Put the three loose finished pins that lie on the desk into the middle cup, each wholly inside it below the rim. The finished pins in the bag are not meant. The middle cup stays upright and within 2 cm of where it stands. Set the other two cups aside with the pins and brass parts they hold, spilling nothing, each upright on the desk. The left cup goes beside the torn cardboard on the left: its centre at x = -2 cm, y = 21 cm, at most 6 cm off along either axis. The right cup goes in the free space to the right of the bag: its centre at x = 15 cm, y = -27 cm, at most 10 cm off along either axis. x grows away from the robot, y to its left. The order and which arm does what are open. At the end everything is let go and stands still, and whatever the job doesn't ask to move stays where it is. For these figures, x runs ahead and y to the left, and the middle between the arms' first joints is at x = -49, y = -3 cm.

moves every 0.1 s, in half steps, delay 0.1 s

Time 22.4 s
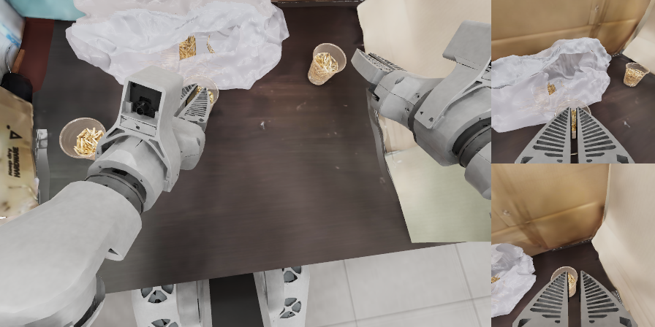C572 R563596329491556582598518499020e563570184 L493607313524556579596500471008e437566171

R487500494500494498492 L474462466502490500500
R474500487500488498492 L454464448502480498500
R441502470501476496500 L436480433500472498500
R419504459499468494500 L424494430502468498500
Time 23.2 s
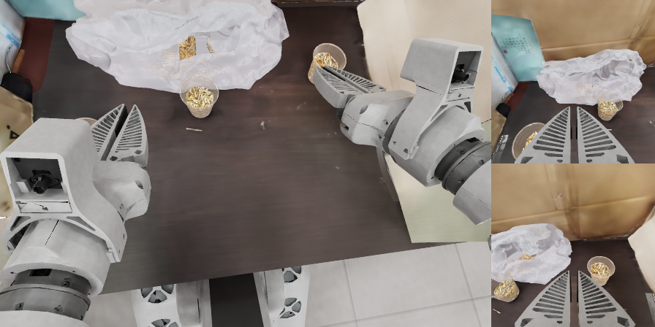C572 R540598318467557575594512532011e579571180 L465597293493552585600501508008e446565144

R415544453497462490500 L432498445502472498500
R415548455497464490500 L446498453502476498500
R417546459499464490500 L464500467502484500500
R420546462501464490500 L479500477500490500500
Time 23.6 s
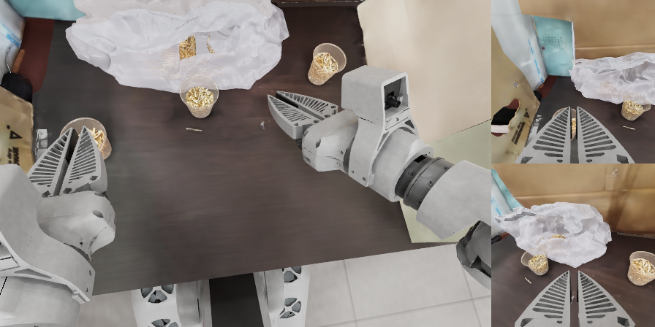C572 R521607308452561563583507555011e590570182 L453596285479550584597501524008e452562134

R422544464501464490500 L493500489
R424542464501464490500 L501500496
R437534474503470490500 L502502496
R450528481503476492500 L502500496
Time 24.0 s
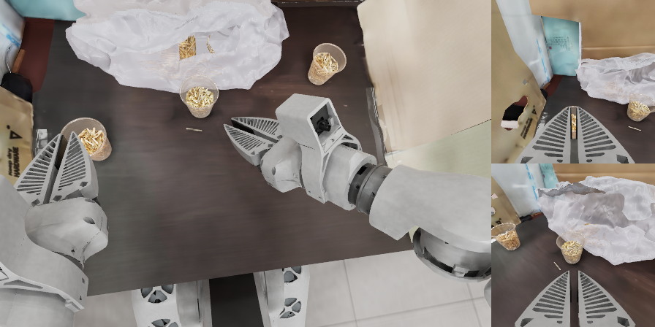C572 R505616299442564550567502574011e596569188 L452596284477550584596501526008e453562132

R465516489503484494500 L502500496
R478508495502490496500 L502502496
R488502498 L502502498
R496500499
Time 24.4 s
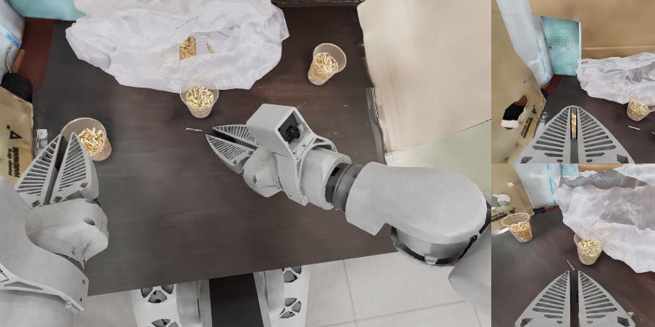C572 R500619298440566546561500579011e598568192 L452596284477550583596501526008e453562132

hold
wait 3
R492502503500496500500
R487504508498494500500
R477506521498490498500
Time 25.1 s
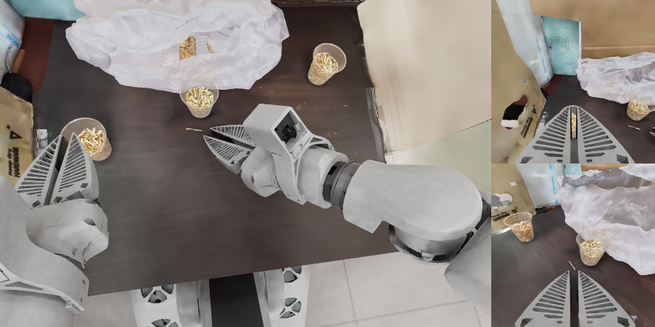C572 R498619298439566544559500581011e597568195 L452596284477550583596501526008e453562132

R466508528498486498500
R474504529500488498500
R483504526502494500500
R490506513
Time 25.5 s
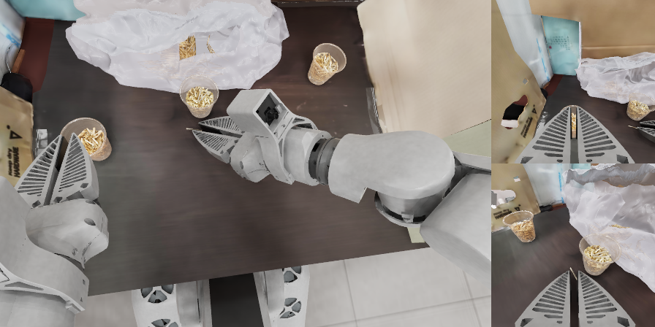C572 R493622302437567539553500585011e596567202 L452596284477550583596501526008e453562132

R495506505
R498504500
R498504500
R498504498500500500489
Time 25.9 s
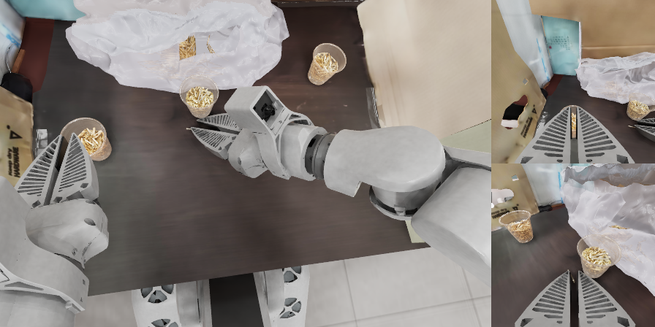C572 R493622303437567539553500585011e595567203 L452596284477550583596501526008e453562132

R498504498500500500489
hold
hold
hold
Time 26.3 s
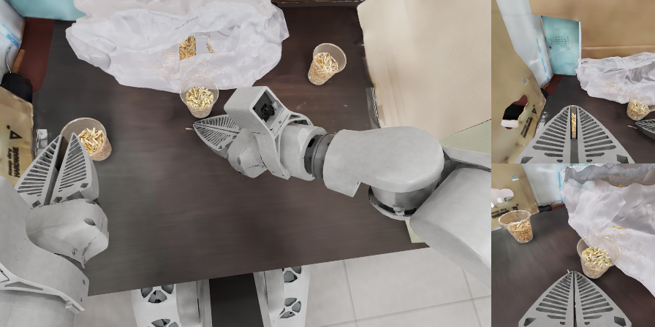C572 R493623303436567539553500585000e595567203 L452596284477550583596501526008e453562132

R499494496
R499486496
R501470492502506502500
R503454490503512506500
R500472484501508506500
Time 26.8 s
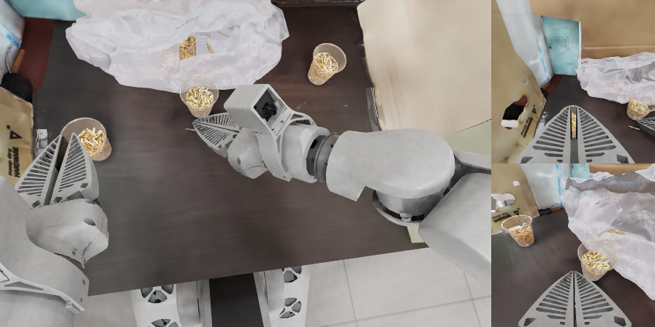C572 R493617302437565543556499583000e595567201 L452596284477550583596501526008e453562132

R500494488
hold
R501498504
R501498504
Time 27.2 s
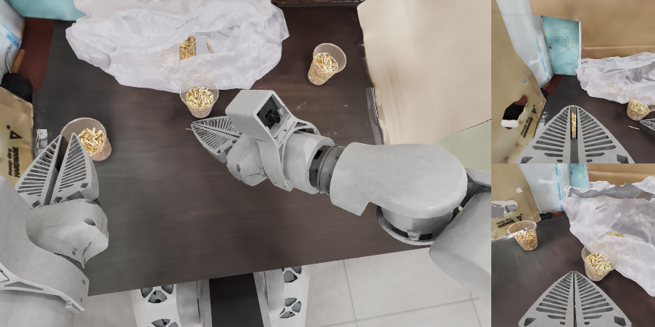C572 R492616300437564543556500583000e595568198 L452596284477550583596501526008e453562132

hold
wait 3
R502504502498496498514
R501510504498492498511
R501520506499482496510
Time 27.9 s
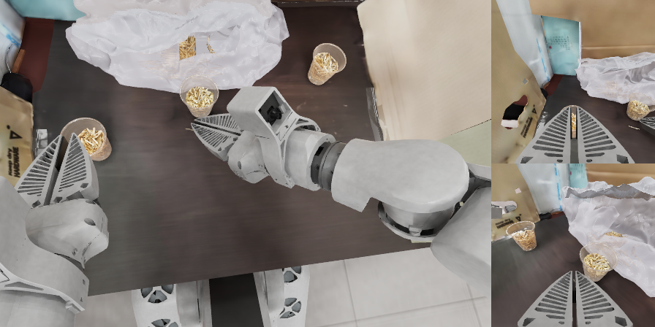C572 R493617301436565542555500584011e596567201 L452596284477550583596501526008e453562132

R499526508499474496500
R502520516501482496500
R502514518502490496500
R497510506
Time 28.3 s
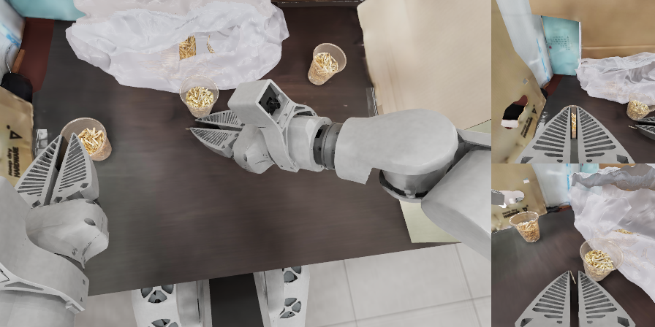C572 R492622302433566532544501590011e598564207 L452596284477550583596501526008e453562132

R499506504
R500508498
R499508496
R499506496500500498489
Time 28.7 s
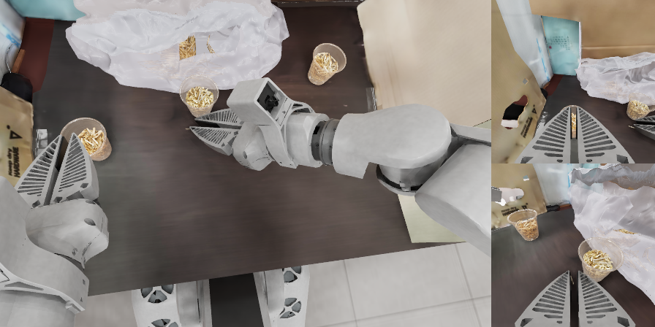C572 R492622303433566532544500590011e598564208 L452596284477550583596501526008e453562132

R499506496500500498489
R499506496
R501506494
R501506494
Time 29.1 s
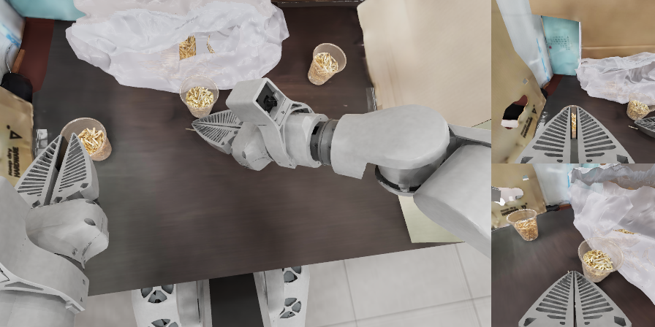C572 R492622303433567533544500590000e598564208 L452596284477550583596501526008e453562132

R501496496
R501486496
R501468492501506504500
R501452490503512508500
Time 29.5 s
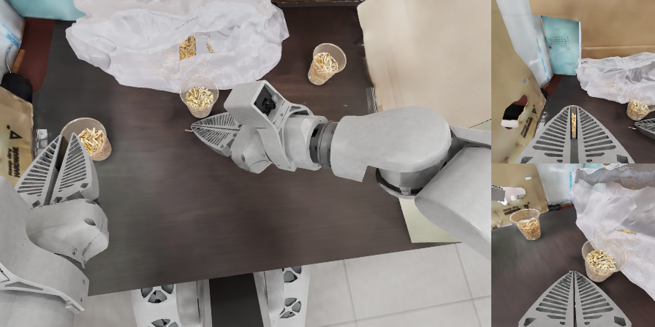C572 R492619303433566534545499589000e598564207 L452596284477550583596501526008e453562132

R498474484501508506500
R498494488
hold
R501496504
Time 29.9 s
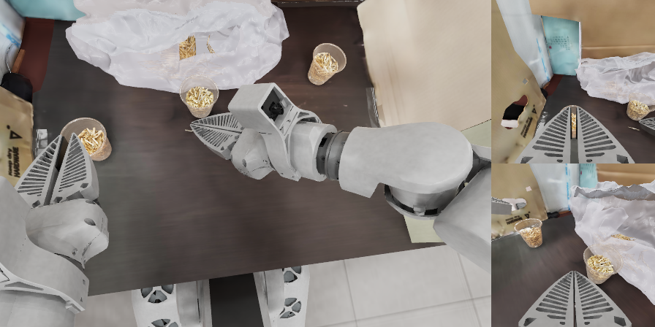C572 R492616300433564537548500588000e599565203 L452596284477550583596501526008e453562132

R501496504
R501496504
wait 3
R500504502498498498514
R500508502498496498511
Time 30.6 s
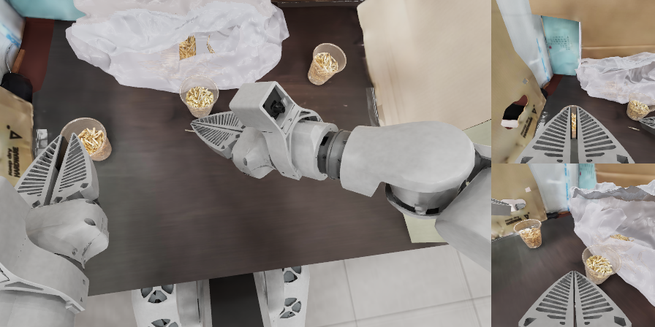C572 R492616301433564537548500588002e599565204 L452596284477550583596501526008e453562132

R498516500499494496510
R498520500499494496500
R499516504499494496500
R499512504
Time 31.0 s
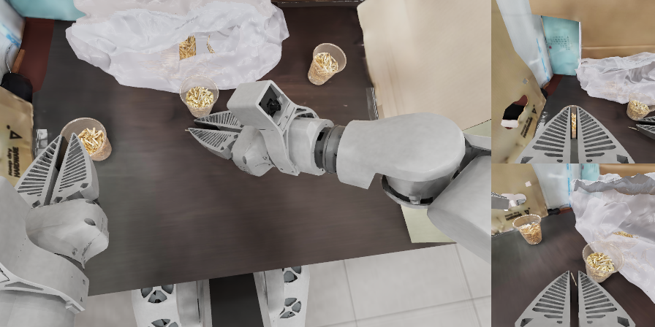C572 R492620301433566533545501589011e599565206 L452596284477550583596501526008e453562132

R499508504
R496510501500496498500
R494510501
R496506503
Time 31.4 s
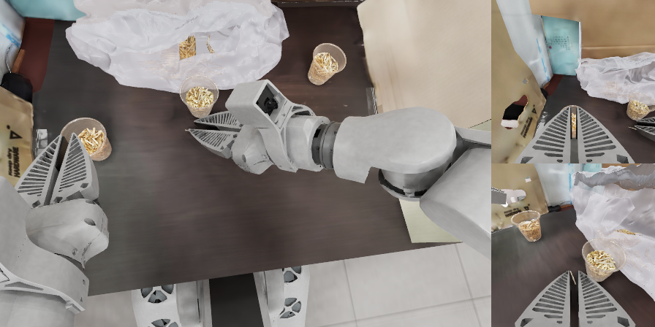C572 R492621302433567532544501590011e598564208 L452596284477550583596501526008e453562132

R496506499
R496506498
R496506498
R497506496
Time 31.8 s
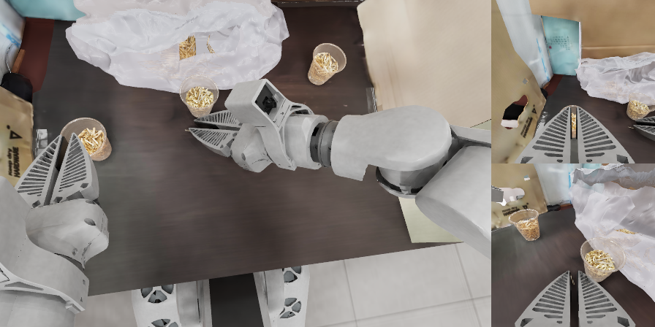C572 R492622302433567532544500590011e598564208 L452596284477550583596501526008e453562132

R497504496
R497504496
R499504496
R499504496
hold
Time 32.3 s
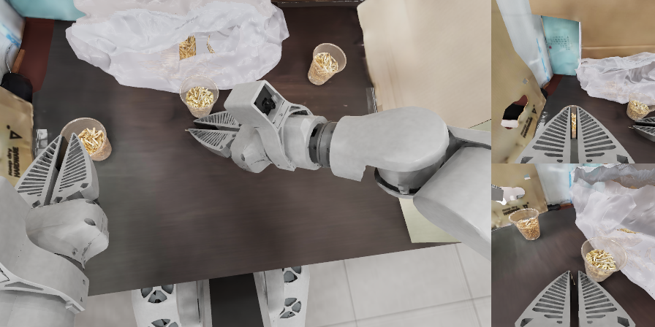C572 R492622302433567532544500590011e598564208 L452596284477550583596501526008e453562132

hold
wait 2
R500500500500500500489
R500500500500500500489
hold
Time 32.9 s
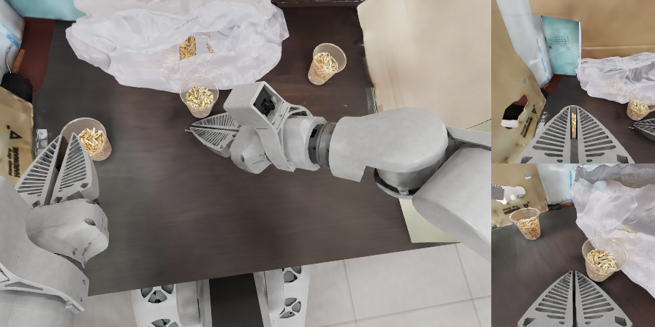C572 R492623302433567532543500590000e598564208 L452596284477550583596501526008e453562132

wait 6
R500498500
R500494500
R500488500
R500484500
R502470496501506504500
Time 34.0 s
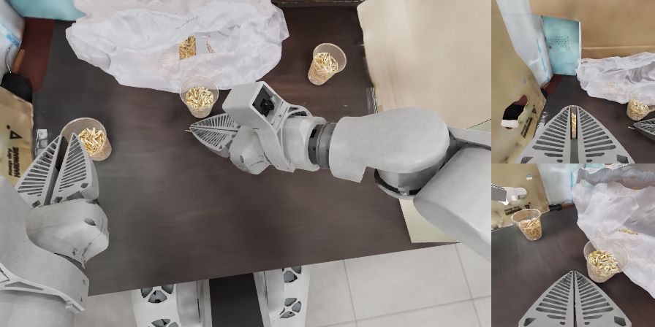C572 R491621301433567532543500590000e598565207 L453596284477550583596501526008e453562132

R501456490503512508500
R502478484501510504500
R500498486
hold
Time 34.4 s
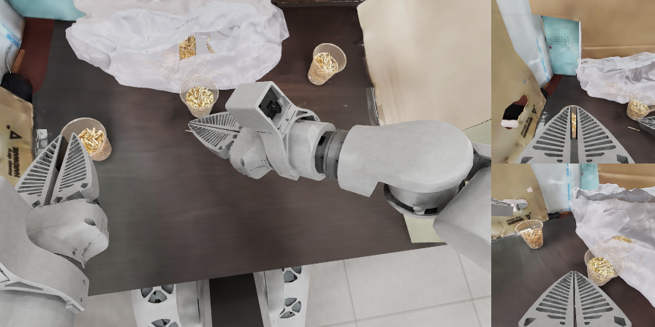C572 R491616299433564536547500588000e598565204 L453596284477550583596501526008e453562132

hold
R504500502
hold
hold
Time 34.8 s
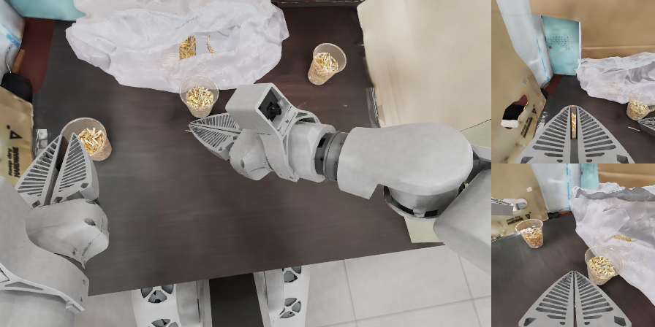C572 R491616300433564537548500588000e598565204 L453596284477550583596501526008e453562132

hold
R500504502500498500514
R501508504498496500510
R501516506498492498508
R499518506499490496500
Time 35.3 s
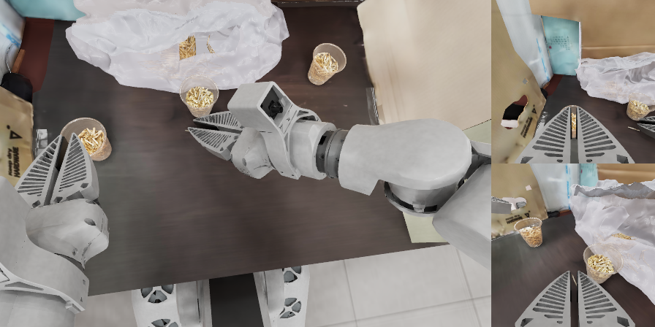C572 R492618300432565534546501589010e599565205 L453596284477550583596501526008e453562132

R503516508501492496500
R503506508
R499508504
R496510501500496498500
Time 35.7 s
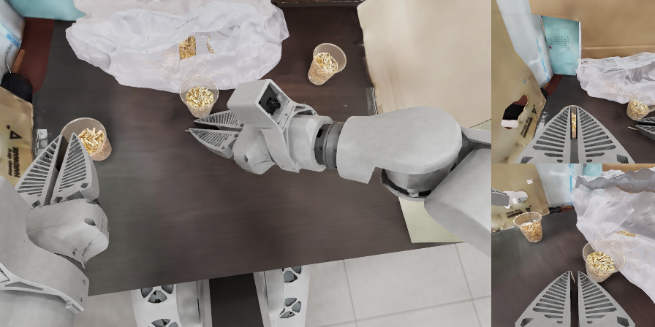C572 R492620301433566532544501590010e599564208 L453596284477550583596501526008e453562132

R496510501
R495504505
R496506501
R496506499
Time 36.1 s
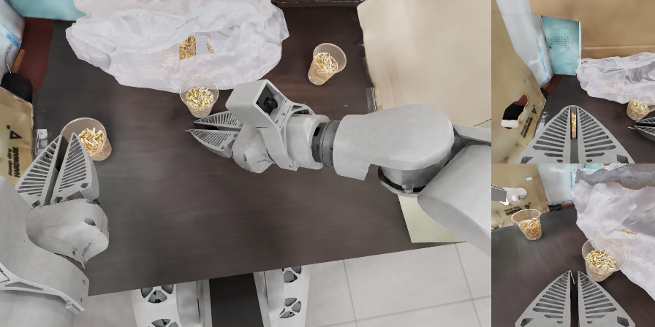C572 R492622302433567531543501590010e599564208 L453596284477550583597501526008e453562132

R498504500
R498504498
R496506498
R498506498
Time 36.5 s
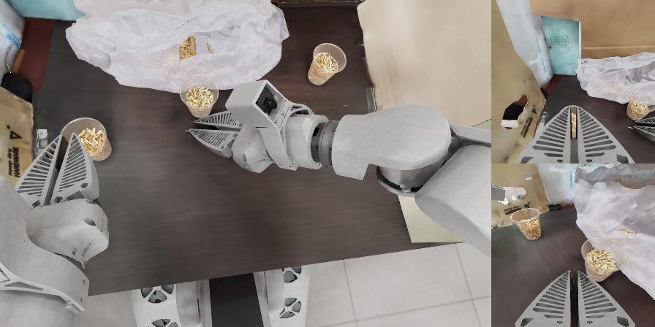C572 R492622302433567531543500590010e599564208 L453596284477550583596501526008e453562132

R498504498
R498502498
R498502498
R498502498
R498502498
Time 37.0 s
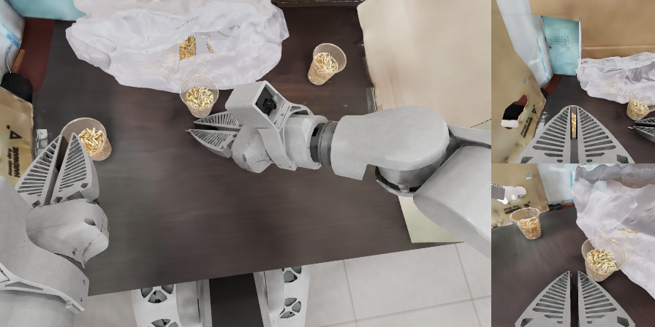C572 R492623302432567531542500591010e598564208 L453596284477550583596501526008e453562132

hold
hold
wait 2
R500502498500500500491
R500502498500500500491
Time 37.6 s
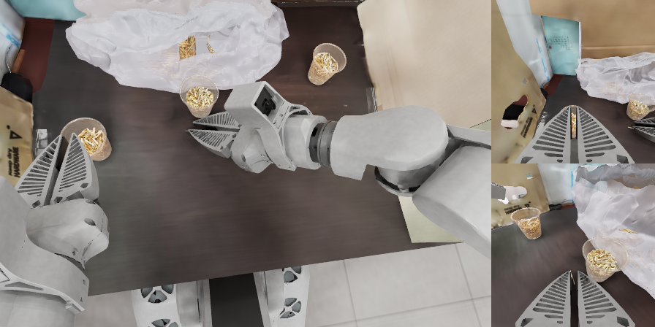C572 R491623302432567531542500591000e599564208 L453596284477550583597501526008e453562132

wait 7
R502498500
R502494500
R502488500
R500482502
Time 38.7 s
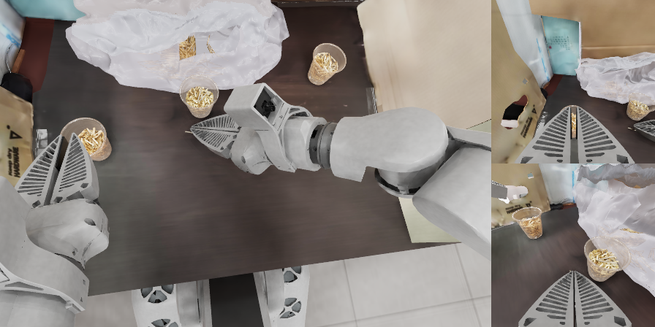C572 R492622301433567531542500591000e599564208 L453596284477550583597501526008e453562132

R500466500501506504500
R499452494503512508500
R497472490501508506500
R495494489
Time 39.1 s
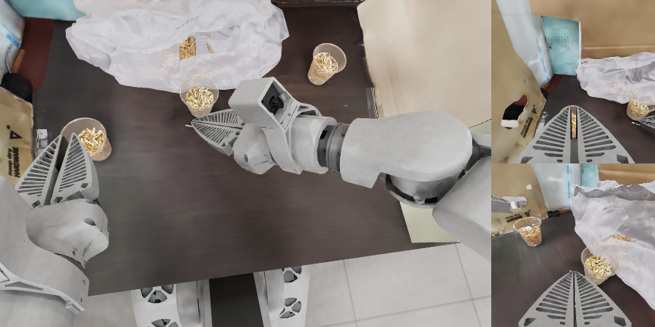C572 R492616300432565535546500589000e599565205 L453596284477550583597501526008e453562132

R498496500
R498494502
R498494502
R500496502
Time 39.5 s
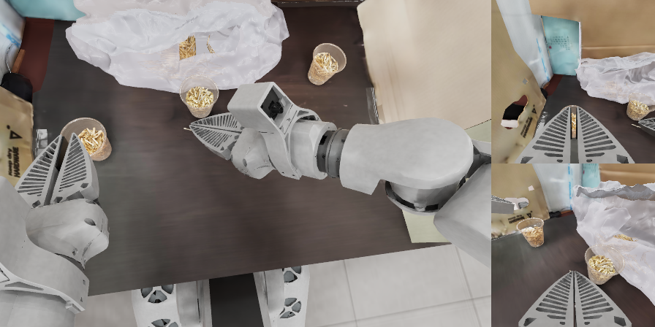C572 R492616300432564535546500589000e599565204 L453596284477550583597501526008e453562132

hold
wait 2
R500486502502504502500
R501474504503508504500
R501450506505516509500
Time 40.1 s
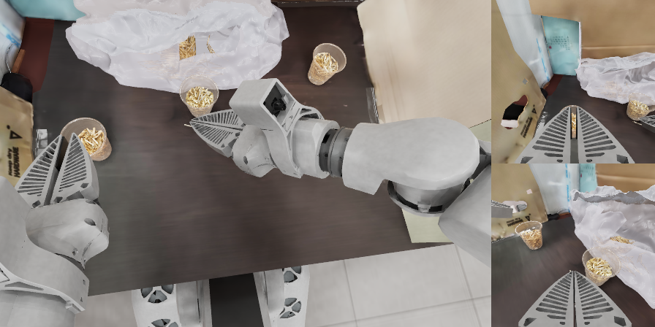C572 R492613301432563538549500587000e598566202 L453596284477550583597501526008e453562132

R503432508506524513500
R502450534505524511500
R502476563503522508500
R502502561501514504500
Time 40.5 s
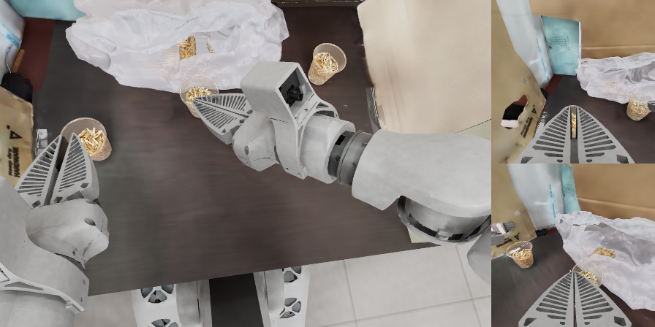C572 R494604309436557551563501578000e594568198 L453596284477550583597501526008e453562132

R501520540502506500500
R500522518
R495514505
R496506501502500500514
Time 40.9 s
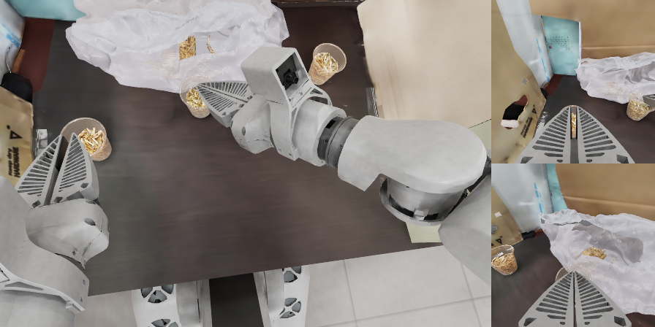C572 R494607314437556554565500576000e591569199 L453596284477550583597501526008e453562132

R496502501502500500509
R498502500500500500507
hold
hold
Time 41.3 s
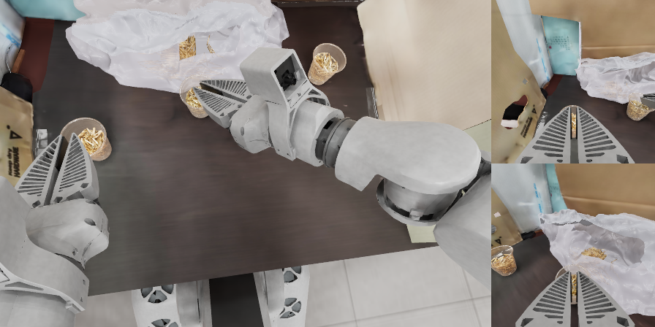C572 R494607314437556554565500576008e591569199 L453596284477550583597501526008e453562132

hold
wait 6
R505484495
R511468489
R538450471502500502500
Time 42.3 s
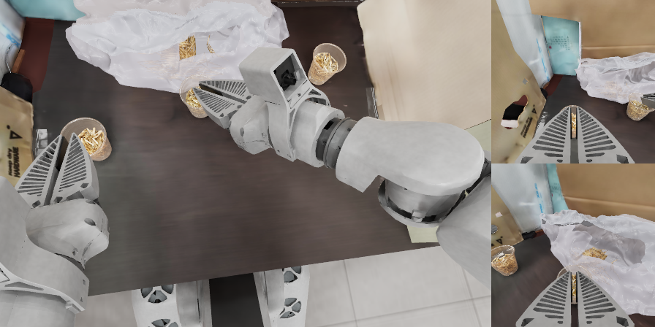C572 R494604313437556554565500576008e593568197 L453596284477550583597501526008e453562132

R559442449503500504500
R562456437503500504523
R557472437501498504523
R538484453499498504513
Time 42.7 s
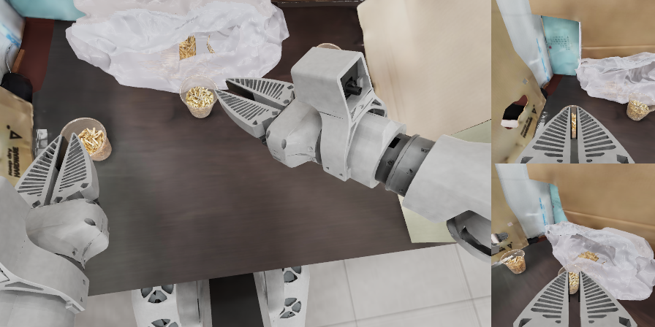C572 R506593304436552556565500576028e600567190 L453596284477550583597501526008e453562132

R524490467
R510494483
R503498492
hold
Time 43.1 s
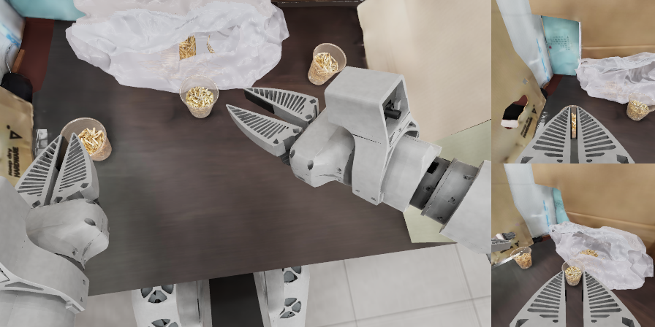C572 R509592301435552556565500576029e604566184 L453596284477550583597501526008e453562132

hold
hold
hold
hold
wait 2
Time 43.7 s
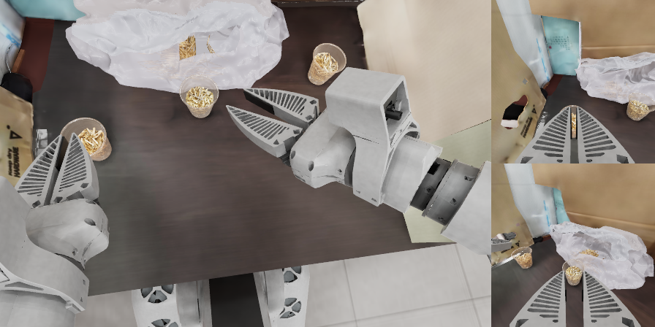C572 R509592300435552555565500576029e604566184 L453596284477550583597501526008e453562132

hold
hold
hold
hold
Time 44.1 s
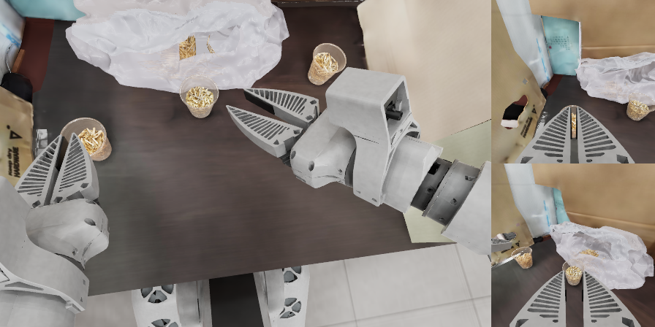C572 R509592300435552555565501576029e604566184 L453596284477550583597501526008e453562132

hold
hold
hold
hold
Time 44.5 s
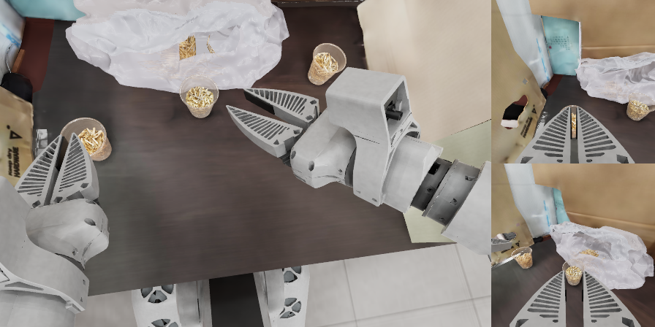C572 R509592300435552555565501576029e604566184 L453596284477550583597501526008e453562132

done
